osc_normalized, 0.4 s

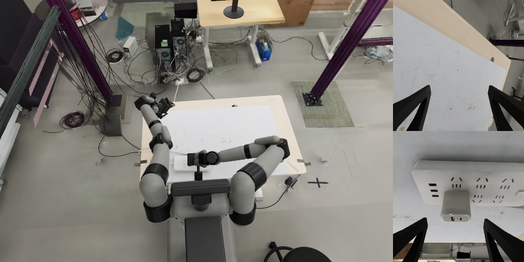R 311 -6 107, 37 -1 -93, 4 100 0, 69. L 626 148 171, 43 -54 -72, 30 -67 68, 73. Camera -198 16 1300, 50 -2 -86, -5 -100 -1

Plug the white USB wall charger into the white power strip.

[-0.022, 0.003, 0.114, 0.002, -0.004, -0.002, -0.55, 0.000, 0.000, 0.000, 0.000, 0.000, 0.000, -0.64]
